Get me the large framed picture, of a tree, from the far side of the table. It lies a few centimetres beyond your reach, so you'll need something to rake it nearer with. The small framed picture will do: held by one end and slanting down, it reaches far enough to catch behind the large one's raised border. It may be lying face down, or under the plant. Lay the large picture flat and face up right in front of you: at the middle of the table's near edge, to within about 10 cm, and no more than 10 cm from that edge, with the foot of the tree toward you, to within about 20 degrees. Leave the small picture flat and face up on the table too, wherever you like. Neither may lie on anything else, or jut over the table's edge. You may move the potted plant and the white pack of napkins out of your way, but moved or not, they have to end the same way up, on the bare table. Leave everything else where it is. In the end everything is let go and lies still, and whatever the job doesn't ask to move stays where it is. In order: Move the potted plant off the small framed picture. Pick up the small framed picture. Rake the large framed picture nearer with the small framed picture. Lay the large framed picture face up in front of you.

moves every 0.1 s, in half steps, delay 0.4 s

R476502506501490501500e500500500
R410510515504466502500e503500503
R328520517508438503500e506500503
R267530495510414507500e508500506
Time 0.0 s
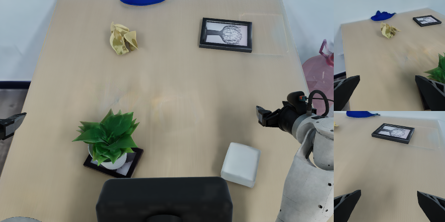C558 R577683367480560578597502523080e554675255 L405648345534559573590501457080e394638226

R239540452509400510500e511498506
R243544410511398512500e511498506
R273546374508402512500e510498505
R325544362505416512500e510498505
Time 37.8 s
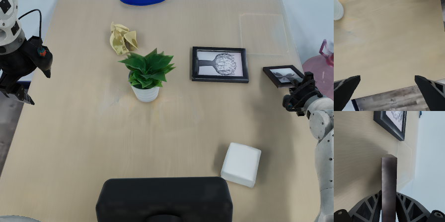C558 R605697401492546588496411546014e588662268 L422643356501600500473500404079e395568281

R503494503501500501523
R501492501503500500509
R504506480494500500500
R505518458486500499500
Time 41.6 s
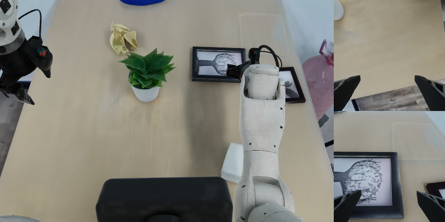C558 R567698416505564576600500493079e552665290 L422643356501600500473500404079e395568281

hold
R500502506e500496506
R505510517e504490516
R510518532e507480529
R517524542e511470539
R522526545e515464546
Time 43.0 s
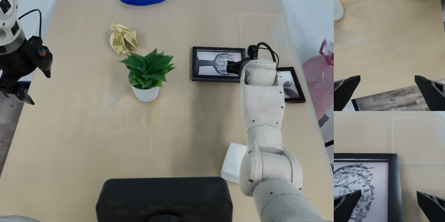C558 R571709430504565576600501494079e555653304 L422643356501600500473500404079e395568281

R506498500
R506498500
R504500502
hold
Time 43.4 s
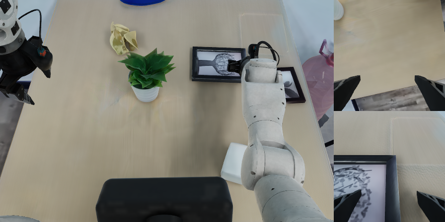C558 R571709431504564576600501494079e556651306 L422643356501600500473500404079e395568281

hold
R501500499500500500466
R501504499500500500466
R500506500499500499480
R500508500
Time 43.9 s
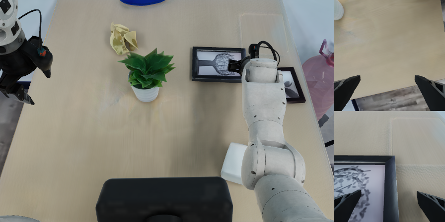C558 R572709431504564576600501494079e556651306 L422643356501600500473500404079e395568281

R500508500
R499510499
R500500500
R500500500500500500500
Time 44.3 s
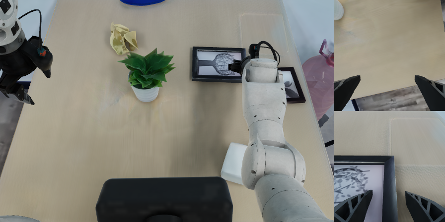C558 R572709431505564576600500494046e556650306 L422643356501600500473500404079e395568281

hold
hold
hold
R499504499500500500460
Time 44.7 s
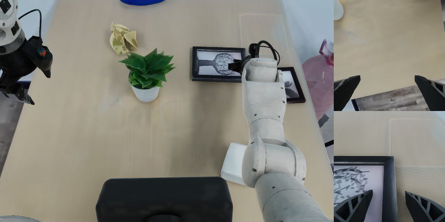C558 R572709431505564577600500494046e556650307 L422643356501600500473500404079e395568281

R499502499500500500460
R499502499500500500470
R499502499500500500483
R499502499500500500483
R500502500500500500483
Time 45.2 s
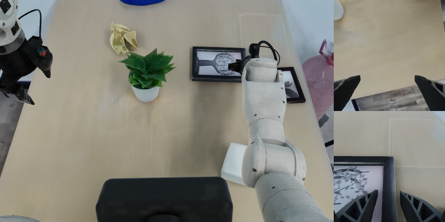C558 R572709431505564577600500494018e556650307 L422643356501600500473500404079e395568281

hold
hold
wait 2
R497454497
R496408496
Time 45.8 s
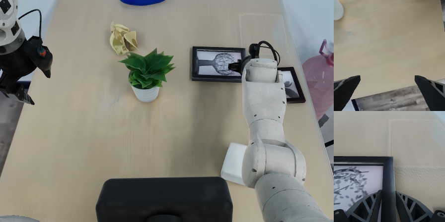C558 R572709431505564577600500493018e556651306 L422643356501600500473500404079e395568281

R494422505
R495468507
R496498501
R496494504
R496490504
R497490506
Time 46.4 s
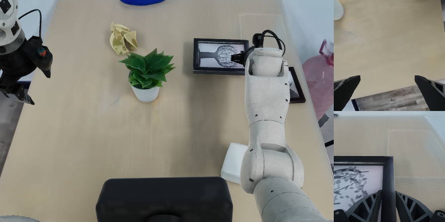C558 R573699430506564576600499493018e556652304 L422643356501600500473500404079e395568281

R498492504
R499494501
R499496501
hold
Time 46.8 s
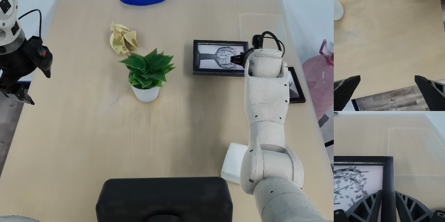C558 R572699430506564576600500493018e556653304 L422643356501600500473500404079e395568281

hold
hold
R519494497500498497490e513502496
R557476485503490489490e545512481
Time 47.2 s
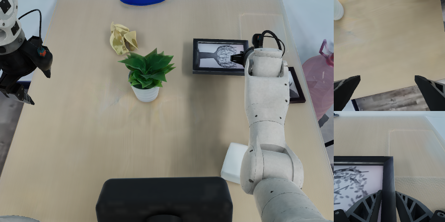C558 R572698431505564577600500493018e556653304 L422643356501600500473500404079e395568281

R600458467507482478490e584522458
R613458445503476468490e610522439
R587472426497470464490e615514430
R553488424493470469490e599504433
R532502443491480478490e567498455
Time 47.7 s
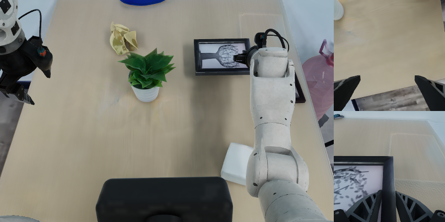C558 R578692429502561579600494503018e564654300 L422643356501600500473500404079e395568281

R521506473495492491490e531496480
R512502492
R507500499
R506498497
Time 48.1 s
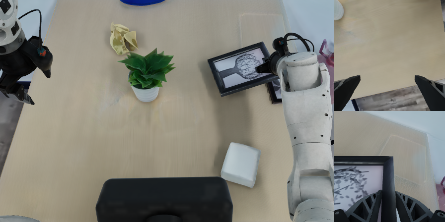C558 R588689416498564577594475523018e580656290 L422643356501600500473500404079e395568281

R506500497
R504500499
hold
hold
R477502499500492500490e501500499
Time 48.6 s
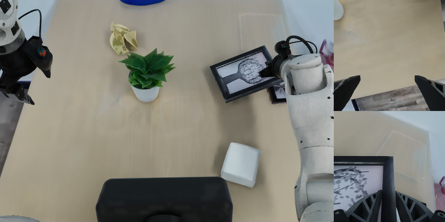C558 R589689415498564577594475524018e583656288 L422643356501600500473500404079e395568281

R411506489500470503490e502504493
R323514467498442507490e502510485
R258526426494420508490e504512478
R228540370490406509490e505514473
R233546313484398512490e506514468
R267548274480400510490e504514469
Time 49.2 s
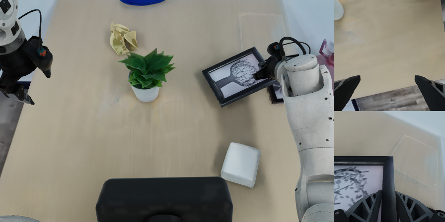C558 R570690412479564574587477544018e583657287 L422643356501600500473500404079e395568281

R320538269480410510490e504512472
R378526300481428509490e504508478
R437514373488458505490e503504486
R478504450496484501490e502502493
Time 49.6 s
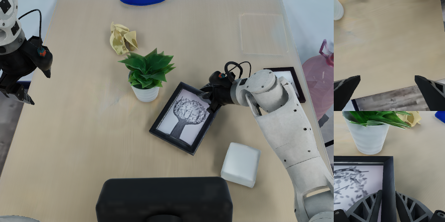C558 R515698376432566533535491593018e584659282 L422643356501600500473500404079e395568281

R496502490
hold
hold
hold
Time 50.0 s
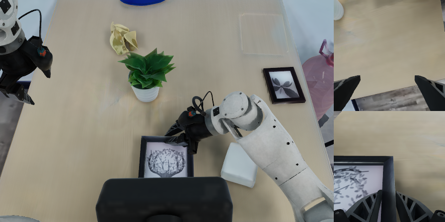C558 R499701348423564501502500600018e585661278 L422643356501600500473500404079e395568281

R499516499e496502498
R499544499e490508495
R497554497e489508494
R496532496e493506495
R496508498
hold
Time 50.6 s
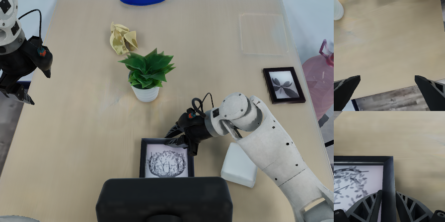C558 R499705349424565501501499600018e584661278 L422643356501600500473500404079e395568281

hold
hold
R500500500500500500540
R500500500500500500540
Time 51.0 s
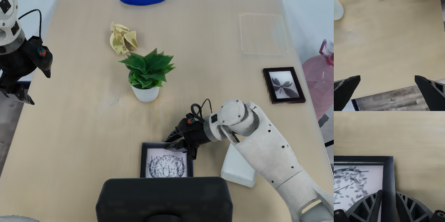C558 R499709348424565501501500600018e583662277 L422643356501600500473500404079e395568281

R500500500500500500540
R499500499500500500533
R507464496500500500519
R514428492500500500508
R540422488
R560434480
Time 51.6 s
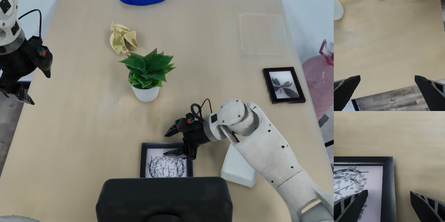C558 R499709348424565501501500600071e584661277 L422643356501600500473500404079e395568281

R572444475
R572446472
R545472483
R517498492e521482494
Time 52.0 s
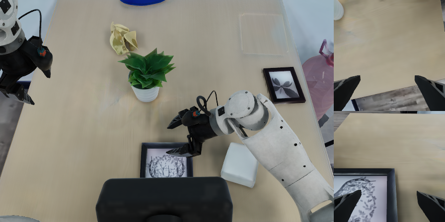C558 R504694346423563501501500600079e589658275 L422643356501600500473500404079e395568281

R503504494e510490499
R506502500
hold
hold
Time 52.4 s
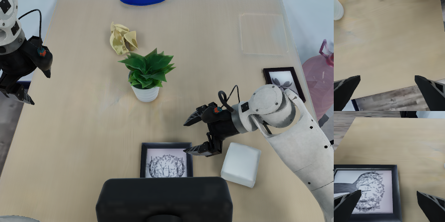C558 R512687342423564501501500600079e597654272 L422643356501600500473500404079e395568281

hold
hold
hold
hold
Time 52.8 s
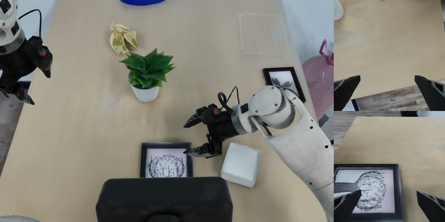C558 R513687342423564501501500600079e597654272 L422643356501600500473500404079e395568281

hold
hold
hold
hold
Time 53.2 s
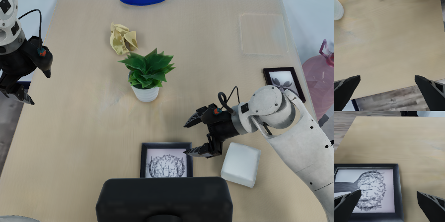C558 R513687342423564501501500600079e597653272 L422643356501600500473500404079e395568281

hold
hold
hold
hold
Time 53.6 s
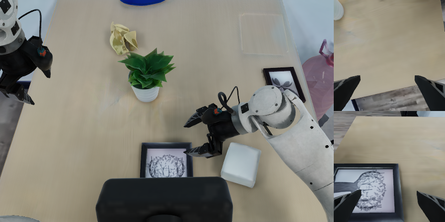C558 R513687342423564501501500600079e597653272 L422643356501600500473500404079e395568281

hold
hold
hold
hold
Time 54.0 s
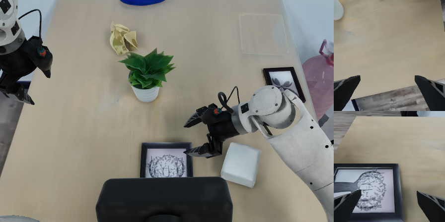C558 R513687342423564501501500600079e597653272 L422643356501600500473500404079e395568281

done
